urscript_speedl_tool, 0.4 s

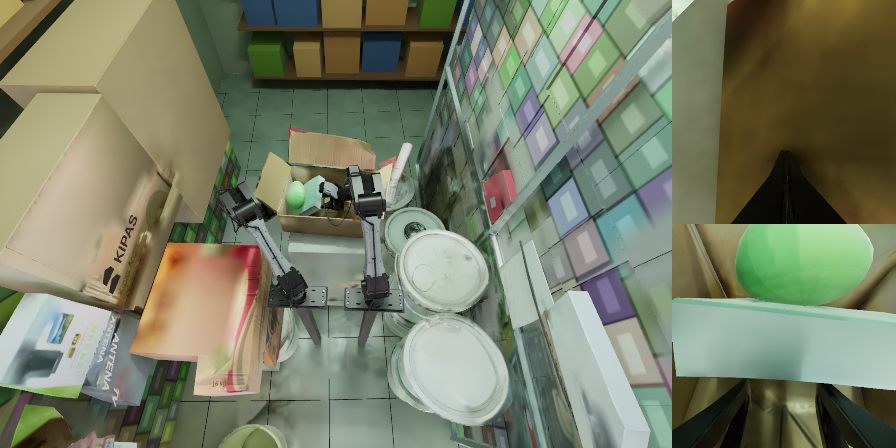R -81 1114 751, -82 57 11, 3 -14 99, 49. L -270 1139 731, 77 44 46, 52 -85 -7, 0. Camera 2060, -2 87 50, 100 2 0

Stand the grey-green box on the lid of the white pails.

speedl(in_tool([0.001, -0.001, 0.000, -0.01, 0.01, 0.00]), a=5) # right
rq_move(126) # right
speedl(in_tool([0.000, 0.000, 0.000, 0.00, 0.00, 0.00]), a=5) # left
rq_move(255) # left
